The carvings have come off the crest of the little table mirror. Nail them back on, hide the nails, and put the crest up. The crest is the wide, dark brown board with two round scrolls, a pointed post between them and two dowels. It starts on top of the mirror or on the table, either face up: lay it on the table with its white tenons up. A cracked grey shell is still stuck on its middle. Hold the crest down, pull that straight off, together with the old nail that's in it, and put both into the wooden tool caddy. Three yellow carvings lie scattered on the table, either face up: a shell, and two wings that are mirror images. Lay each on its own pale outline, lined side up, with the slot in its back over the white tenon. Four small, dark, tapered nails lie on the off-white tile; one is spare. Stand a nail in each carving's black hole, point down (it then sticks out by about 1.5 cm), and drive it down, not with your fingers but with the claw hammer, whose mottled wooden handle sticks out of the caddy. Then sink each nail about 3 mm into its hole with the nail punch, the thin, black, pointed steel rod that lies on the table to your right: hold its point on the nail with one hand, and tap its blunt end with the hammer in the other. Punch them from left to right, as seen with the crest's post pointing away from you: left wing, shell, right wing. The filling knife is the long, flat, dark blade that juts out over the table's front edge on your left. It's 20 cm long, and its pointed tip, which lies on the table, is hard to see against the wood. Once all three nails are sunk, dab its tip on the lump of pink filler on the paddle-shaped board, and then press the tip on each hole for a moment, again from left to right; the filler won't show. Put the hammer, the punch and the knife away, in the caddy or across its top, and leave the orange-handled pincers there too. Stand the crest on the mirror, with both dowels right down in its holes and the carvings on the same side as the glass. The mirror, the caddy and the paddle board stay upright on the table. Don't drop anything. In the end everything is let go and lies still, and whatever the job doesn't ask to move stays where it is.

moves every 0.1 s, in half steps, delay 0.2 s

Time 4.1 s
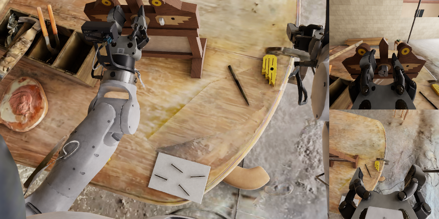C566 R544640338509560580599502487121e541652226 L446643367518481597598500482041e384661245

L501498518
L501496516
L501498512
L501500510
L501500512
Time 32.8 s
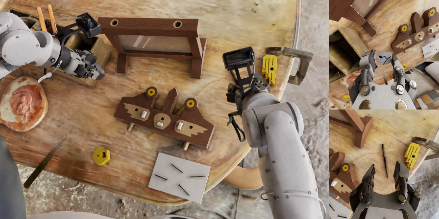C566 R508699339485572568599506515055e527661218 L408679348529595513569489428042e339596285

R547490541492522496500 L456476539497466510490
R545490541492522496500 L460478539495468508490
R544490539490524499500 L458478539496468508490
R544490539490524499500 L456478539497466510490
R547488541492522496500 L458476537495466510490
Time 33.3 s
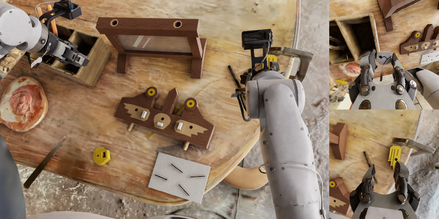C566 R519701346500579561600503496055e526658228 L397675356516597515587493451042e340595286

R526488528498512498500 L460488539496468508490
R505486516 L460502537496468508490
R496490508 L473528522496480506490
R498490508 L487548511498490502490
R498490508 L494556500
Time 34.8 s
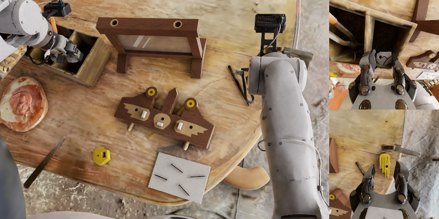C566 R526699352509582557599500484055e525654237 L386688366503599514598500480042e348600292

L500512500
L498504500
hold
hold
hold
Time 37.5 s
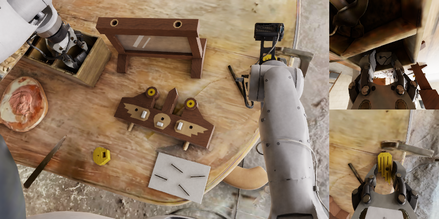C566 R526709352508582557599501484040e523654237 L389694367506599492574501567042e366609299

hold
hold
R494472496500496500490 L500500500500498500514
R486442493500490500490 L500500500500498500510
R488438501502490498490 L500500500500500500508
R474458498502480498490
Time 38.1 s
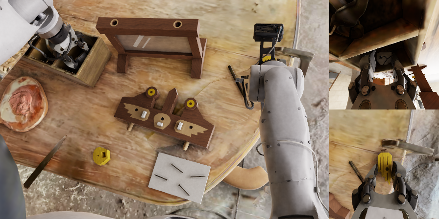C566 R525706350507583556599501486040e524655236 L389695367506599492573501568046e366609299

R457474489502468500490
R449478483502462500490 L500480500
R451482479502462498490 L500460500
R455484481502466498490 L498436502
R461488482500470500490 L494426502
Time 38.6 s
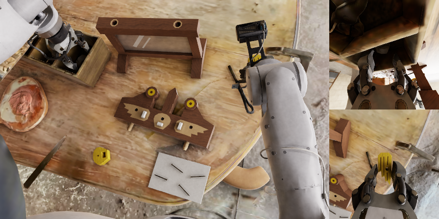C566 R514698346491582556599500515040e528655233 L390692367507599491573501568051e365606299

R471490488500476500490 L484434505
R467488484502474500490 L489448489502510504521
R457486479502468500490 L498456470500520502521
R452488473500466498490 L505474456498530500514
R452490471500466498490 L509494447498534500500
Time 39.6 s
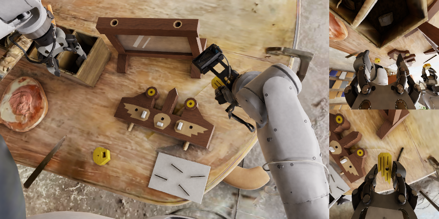C566 R492696332462583542575501566040e533655229 L392678351503599488593502536071e353587295

R456494465502472500490e522490499 L507512443496534500500e487480491
R462496466502474498490 L505512446496534502500
R460498466502476500490 L507514445498534500500
R458500465502476500490 L509514443498534500500
R458504463500478500490 L507516445498532500500
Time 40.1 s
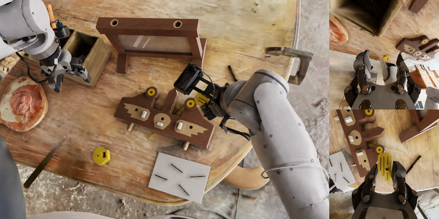C566 R481696322453582532557501582040e536654228 L395681337498599485600502506071e349584293

R456506463500480502490 L509516445496532500500
R456508463502482502490e512496495 L509518445496532500500
R456510463502484502490e514494497 L509518445498532500500
R462510464502484500490 L507518445498532500500
R477502481502490500490 L507520445498534500500
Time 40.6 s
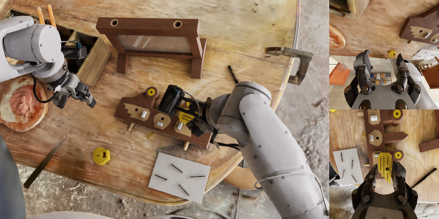C566 R470699312448582523542501591040e536655227 L397685323494599484597503476071e347584292

R490498497 L509522447498534500500
R498494504 L509522447496532500500
R498494504 L509524445496532500500e500516502
R498494504 L509526445498532500500e500518502
R496494504e511490509 L511526443496530500500
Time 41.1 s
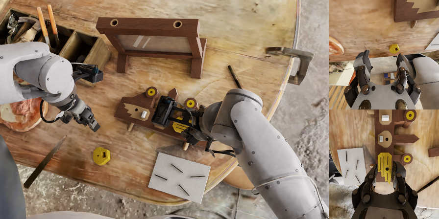C566 R467700309447582521538501593040e537654226 L399690312489598485587502451071e347584292

R498494504e511490509 L506516468498518500500
R502496504 L504514470498516500500
R500500502 L504516470498520500500
R498500500 L506518464496520500500
L503510480500510500500
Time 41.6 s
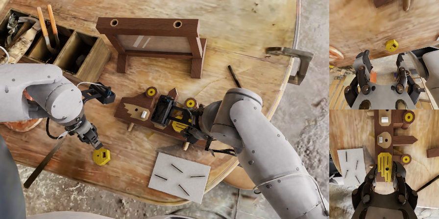C566 R467699309447582521537500593040e538653227 L401695301486598486574501433071e349586293

L501508484500508500500
L501510484500510500500
L503510482498510500500
L503508484498510500500
L501508486500508500500
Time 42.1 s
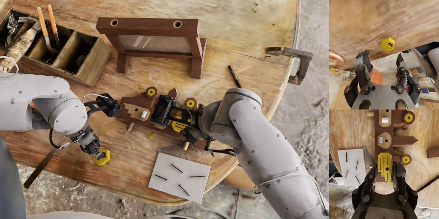C566 R467699309447582521538500593040e538653227 L402698297485598487568501427071e350587294

L501508486500508500500
L501508486498508502500
L501506490498506500500
Re508494504 L500502494e496508498
Re508494504
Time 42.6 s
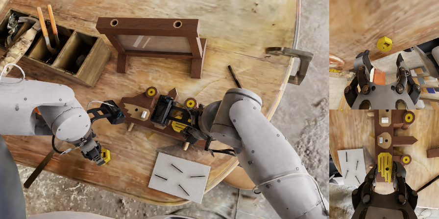C566 R467699309447582521538500593040e538653227 L402699294484598487563500422071e352588295

hold
hold
hold
R502504498498502498490
R502506498
R500506498
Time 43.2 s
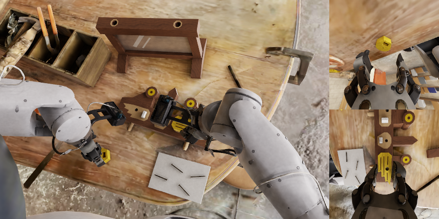C566 R467699309447582521538501593040e539653227 L402699294484598487563500422071e351589294

R498508498
R498508498
R496508498
R496508500
R498510498
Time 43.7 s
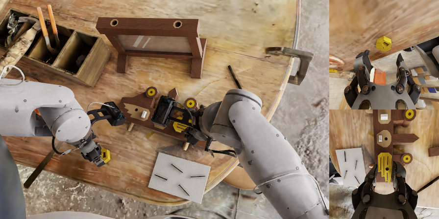C566 R467701309448582521539501592040e539653227 L402699294484598487563500422071e351589294

R498510498
R498512498
R500510500
R500504500
R500502498
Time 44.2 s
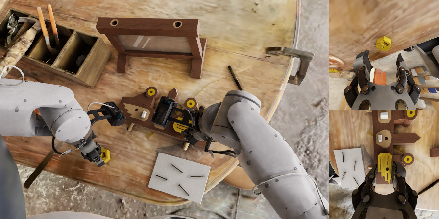C566 R467703309447582521539501592040e539653227 L402699294484598487563500422071e351589294

hold
L500516500
L500530500
L500528502
L500522500
L500520500
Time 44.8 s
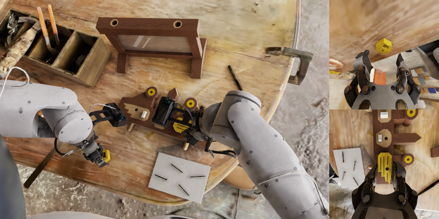C566 R467703309447582521539501592040e538653227 L402703294484598487563500422071e352591295

L500518500
L498518500
L498516500
L500510500
L500510500
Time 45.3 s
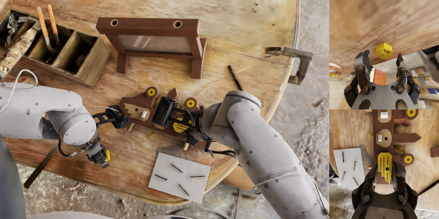C566 R467703309447582521539501592040e538653227 L402707294484598487563500422071e354593296

L500514502
L500510502
L500506500
hold
L500502500502500502460
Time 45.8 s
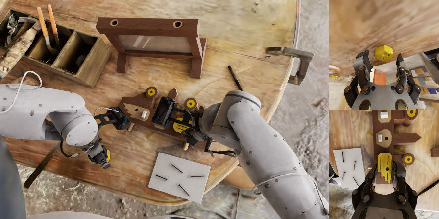C566 R467703309447582521539501592040e538653227 L402709294484598487563500422071e354594296

L500500502502500502460
L502500500500500500460
L500500500500500500460
L500500500500500500460
L500500500500500500460
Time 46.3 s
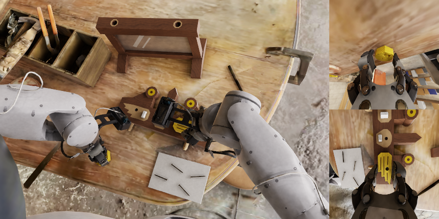C566 R467703309447582521538501592040e538653227 L402709294484598488563501422049e355594296

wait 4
R500500500500500500514 L504472506502500496490
R500500500500500500511 L509442509505502492490
R500500500500500500509 L511442509505500492490
R500496506 L521460519509502481490
R500496506 L532470530514504469490
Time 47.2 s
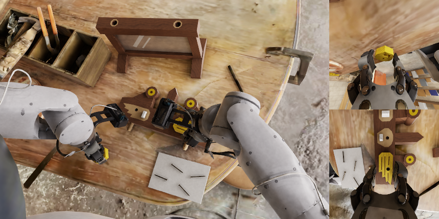C566 R467704309447583521538501592049e539653227 L404702295487599490562500422049e350591293

R500480504 L536474536518502465490
R498464504 L536476534518502465490
R498440508500500504500 L532478530516502469490e455510457
R501428510498502506500 L528480528516502471490e461512460
R501436514498504506500 L521486519511500479490
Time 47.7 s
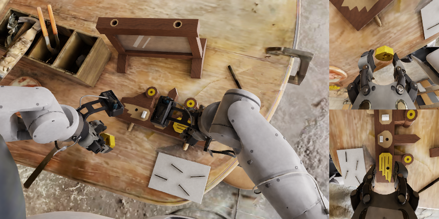C566 R466698309447582519538503592049e539652229 L412696303516599504558494419049e340589285

R499446524493506516516 L523484521513500477490
R496450532486508527516e512476529 L534480528516504469490
R501452542482512531511e510472533 L534478530516504465490
R505456542484512529500 L532480532516502467490
R503460542484512529500 L528480534518500467490
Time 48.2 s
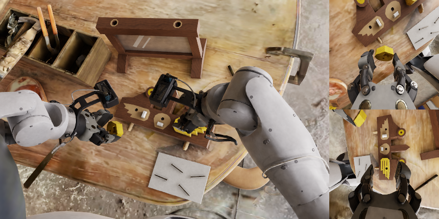C566 R465685313435575516541517590064e540649233 L420692308538591514554490417049e333590278

R498460540482512531500 L530480532518502467490
R498464540482510531500 L528482532516502469490
R498468540482510531500e494482528 L528482532516502469490
R496470540482512531500e494482528 L530482532518502467490
R500474540482512531500 L532484532518504467490
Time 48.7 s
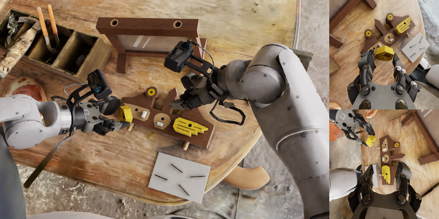C566 R465674323417554511540545580065e538645240 L430685317567569527548488413049e331593275

R498478538482510531500 L530484530516504469490e511526511
R498478538482510531500 L530484532516504469490e513530515
R494480538480512531500 L532482530516504467490
R494484538480512531500 L532484530516504469490
R496488538482510531500 L534484530518504469490
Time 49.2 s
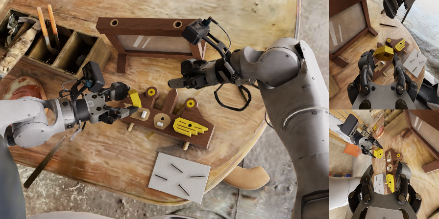C566 R465669332407533513533566568065e534642246 L437680325584543533542488410049e334598278

R496488540482510533500 L534484532518504467490
R495492524489506519500 L534484530516504467490
R495496510496502506500e501490510 L534484532516502469490
R498496502e510492503 L519494517509502483490
R502502500 L517494515509502483490
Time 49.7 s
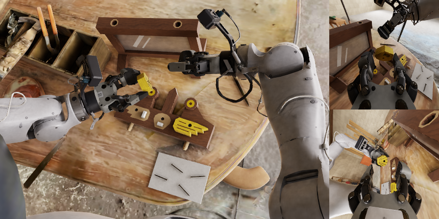C566 R464666339402512516520580556065e527640252 L447674334594507535535491407049e343607286

R502502502 L519488521511502479490
L523490519511502481490
L513496511507502490490e516526501
L511496509505502490490e514524499
L509494511505500490490
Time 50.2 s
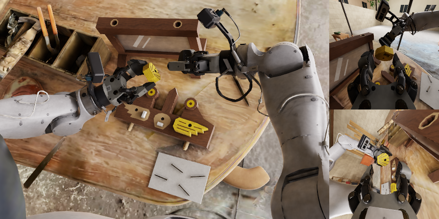C566 R465666339402513516520580556065e528639253 L451671337594491532532494405049e351615289

L511494509505500490490
L511494509505500490490
Re510496499 L511496509505502492490
Re512496499 L511494509504502492490
R504504498 L509494509504500492490
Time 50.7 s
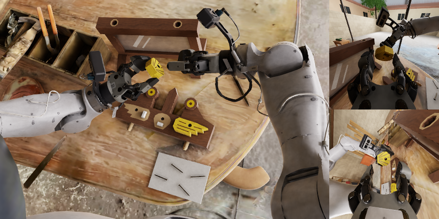C566 R464666339402513516520580556065e528639253 L454670339593481531531495405049e355619290

L504498504
hold
hold
hold
hold
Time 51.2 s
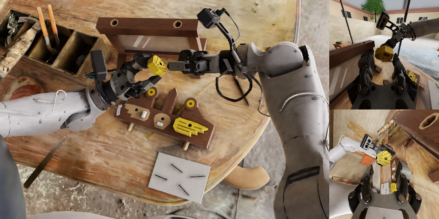C566 R465666339402513516520580556065e529638253 L455669340592477530530496405049e358622290

hold
R484500503
R472500504502502500500
R472500500
R478502497
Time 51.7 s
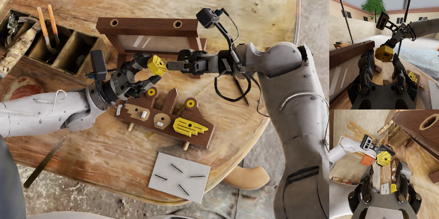C566 R463666340402513518521580557065e529638253 L455669340592477530530496405049e358622290

R480504499
R480504501
R482506501
R484504501
R484502501
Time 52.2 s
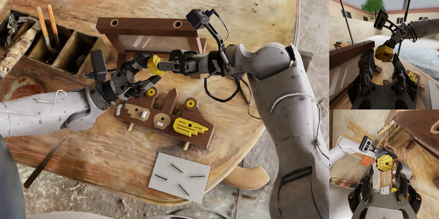C566 R458666340402513518521580557065e527639253 L455669340592477530530496405049e358622290

R484502501
R490504501
R496502500
hold
R498500500502500500460
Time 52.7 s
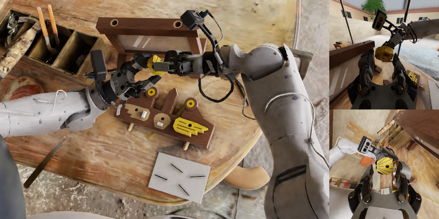C566 R456667341402513517521580557065e525639254 L455669340592477530530496405049e358622290

R498502500500500500460
R498502498500500500460
R498502498500500500460
R498502498500500500460
R498502500500500500460
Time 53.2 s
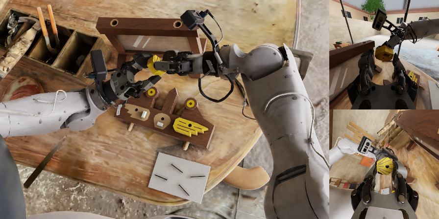C566 R456667341402513518521579557045e525639254 L455669340592477530530496405049e358622290

hold
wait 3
L502500502500500500514
L502500500500500500513
L502498500500500500511
hold
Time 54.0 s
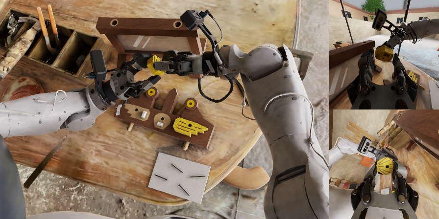C566 R455667341402513518521579557045e525639254 L455669340592477530530496405059e358622290

R504498500
hold
hold
hold
hold
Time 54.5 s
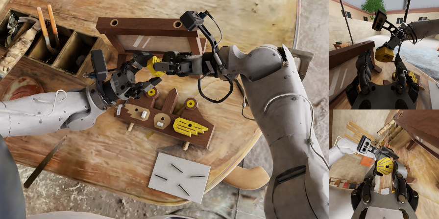C566 R455667340402513518521579557045e526639253 L455669340592477530530496405060e358622290

R510502495502498494490 L478506493
R517508489505496490490 L455512487
R509522479513492479490 L441518484496496502500
R496534472516490471490 L441516486494494502500
R486536469518490467490 L439510490490490503500
R486538469518488467490 L439508494486486503500e450488467
R488538469518488469490 L440508496486482503500e448488463
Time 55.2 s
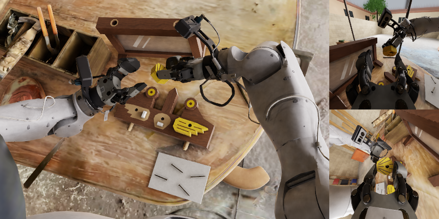C566 R456672337405528515531569565045e530639251 L443671338591478534534494406060e351620287

R488538471516488469490 L438506498486482503500
R488536469516488467490 L440506498486482503500
R486536469518488467490 L440506498486482503500
R484534469518488469490 L442506496486484503500
R486538469518488469490 L440508496486484505500
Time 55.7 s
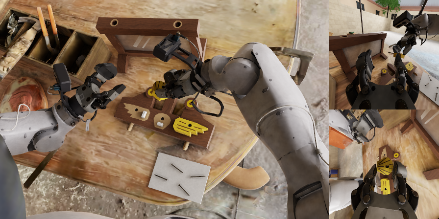C566 R453683329418556512542545579045e534640248 L427672338584486552550483415060e339614279

R486536469518488469490 L438508496486484505500
R486536467518488467490e497512490 L438508496484482503500
R484536467518488467490e494512492 L440508496484482503500
R480536465516488469490 L441510494486484505500
R480536465516486469490 L440510496486484505500
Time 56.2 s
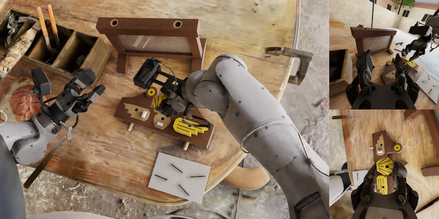C566 R451693322437576516544518588045e535642247 L411673338575496566563475426060e331608272

R482536467516486469490 L440510496486482503500
R487520479509492481490 L440508496486482503500e478480465
R489506489504496496490 L440510496486484505500e478478465
L438508498486482503500
L440508498486482503500
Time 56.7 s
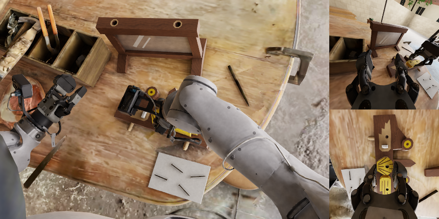C566 R449699317451585520539500592045e534643246 L396675338564507576574470440060e326602265

L442508496486484503500
L440510496486484505500
L440512496486484505500
L440512496486482503500
L440510496486482503500
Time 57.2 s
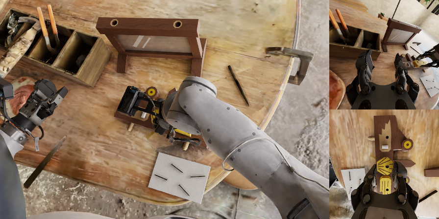C566 R448699316451585521539500592045e534643246 L381677338551519584583466456060e322595258

L441512494486484503500
L440510496486484505500
L440512496486482505500
L440510498488482503500
L442510498488484503500
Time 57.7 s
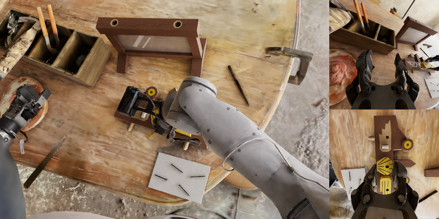C566 R448699316451585521538500592045e534643246 L367680338538529587589464473060e321590254

L440510498486484503500
L440508498486482505500
L442506500488482505500
L444508499488484503500
L442508500488484503500
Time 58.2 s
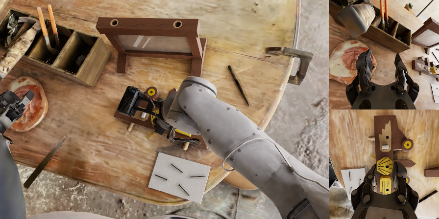C566 R448699316451585521538500592045e534643246 L350683337522542588594465494060e320585250

L438508502488482505500
L438508502488482505500
L440508502488484503500
L462504502494490502500e502490504
L466502502494492502500e502490506
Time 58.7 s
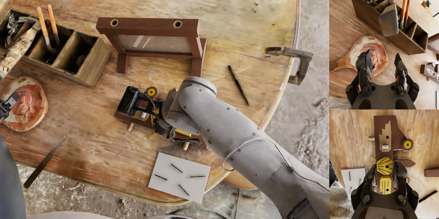C566 R448699316451585521538500592045e534643246 L337685336509552585594468510060e319583247

L466510496490490503500
L460508498492490502500
L478504499496494502500
L480502499496496502500
L482504499496496500500
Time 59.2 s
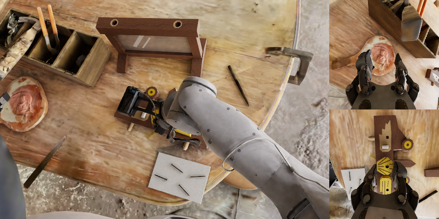C566 R448699316451585521538500592045e534643246 L328687337501557582593470520060e320581247

L480502501498494502500
L484502501498494502500
L486502501
L486502501496496500500
L484502501
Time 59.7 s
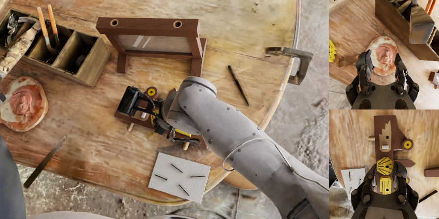C566 R448699316451585521538500592045e534643246 L324687336496560580593472525060e320581247

L488500503
L492500502
hold
hold
hold
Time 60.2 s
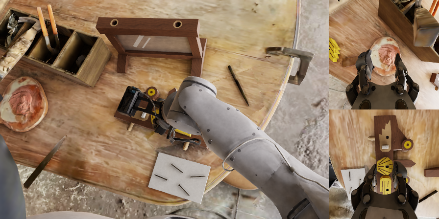C566 R448699316451585521538500592045e534643246 L321688336495561579592473527060e320580247

L476506497494492502500
L452512497488484503500
L440510502488482503500
L440510504488484505500
L442512502488484505500
L444510501488482503500
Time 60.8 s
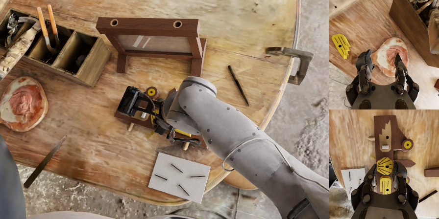C566 R448699316451585521538500592045e534643246 L310691335484568572589478540060e320581247

L442512502488482503500
L444512503488484505500
L444512501488484505500
L444512503488484503500
L442512504488484503500
